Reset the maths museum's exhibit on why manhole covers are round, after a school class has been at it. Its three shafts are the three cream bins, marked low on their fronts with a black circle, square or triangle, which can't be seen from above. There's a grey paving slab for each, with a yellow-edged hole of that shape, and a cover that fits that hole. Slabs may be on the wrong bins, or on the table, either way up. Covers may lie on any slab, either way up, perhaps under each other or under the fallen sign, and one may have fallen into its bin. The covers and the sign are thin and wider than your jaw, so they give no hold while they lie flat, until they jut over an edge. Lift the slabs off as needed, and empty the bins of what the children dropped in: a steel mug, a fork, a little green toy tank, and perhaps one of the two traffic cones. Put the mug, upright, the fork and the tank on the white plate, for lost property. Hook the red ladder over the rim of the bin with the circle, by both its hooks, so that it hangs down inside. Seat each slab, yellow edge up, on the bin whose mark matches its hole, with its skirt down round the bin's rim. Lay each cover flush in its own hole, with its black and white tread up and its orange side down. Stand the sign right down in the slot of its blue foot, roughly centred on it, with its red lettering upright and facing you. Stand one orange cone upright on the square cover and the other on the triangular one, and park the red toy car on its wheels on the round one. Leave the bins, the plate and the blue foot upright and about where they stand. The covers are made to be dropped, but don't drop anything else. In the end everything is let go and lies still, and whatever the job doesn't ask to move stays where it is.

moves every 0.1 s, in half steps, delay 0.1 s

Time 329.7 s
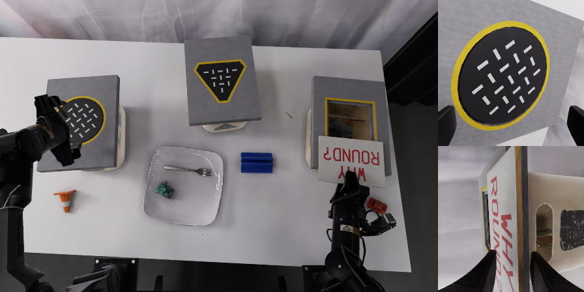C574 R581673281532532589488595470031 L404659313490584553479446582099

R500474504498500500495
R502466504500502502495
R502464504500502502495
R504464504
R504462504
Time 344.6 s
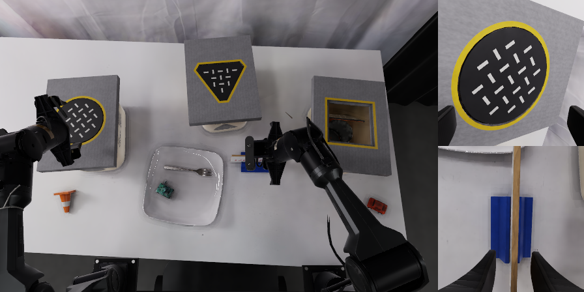C574 R532687296478597511506490599032 L404659313489584553479446582099

hold
hold
hold
hold
R502490502506500502500
R504482502514500501500
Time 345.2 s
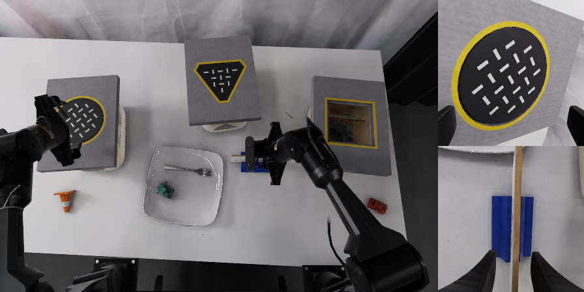C574 R532687296478597511505489599032 L404659313489584553479446582099

R504476500522500499500
R504474502526500499500
R504474504528500499500
R504474506528500501500
R508468504528504501500
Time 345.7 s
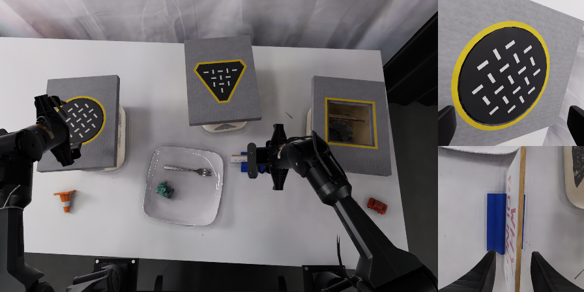C574 R533681294479594525504475597032 L404659313489584553479446582099

R512464503530506503500
R534456500522520505510
R554452497512534507510
R568458503502544510511
R578468508496550510506
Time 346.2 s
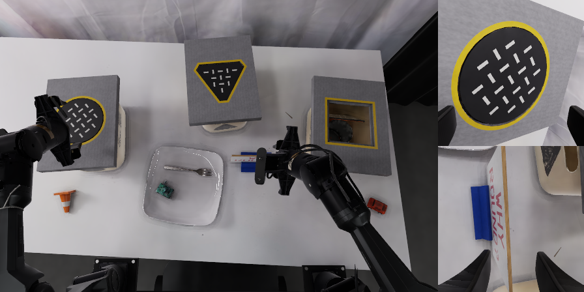C574 R540672294481590540519463591044 L404659313489584553479446582099

R581478514492550510508
R581478520490550510506
R579478522493550512508
R579482520491552512505
R577488520489552513507
